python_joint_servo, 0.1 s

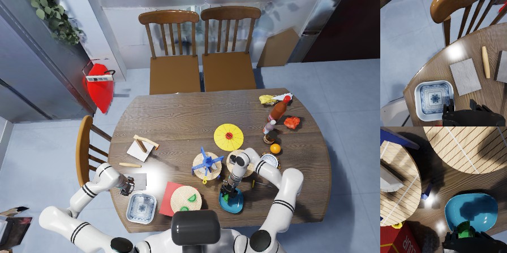R joints 52 78 -147 -75 102 76 62, 217 -189 74, -37 18 -91, -46 -89 1, 31. L joints -34 -62 112 107 100 94 62, 270 295 170, 0 0 -100, 94 -33 0, 42. Camera 71 -10 1302, 42 -1 -91, -5 -100 -2
right.servo_j([0.912, 1.354, -2.559, -1.310, 1.782, 1.330, 1.087])
right.gripper.move(0.031)
left.servo_j([-0.589, -1.081, 1.957, 1.861, 1.740, 1.640, 1.088])
left.gripper.move(0.042)

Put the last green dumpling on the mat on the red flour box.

right.servo_j([0.946, 1.328, -2.527, -1.395, 1.807, 1.323, 1.245])
right.gripper.move(0.018)
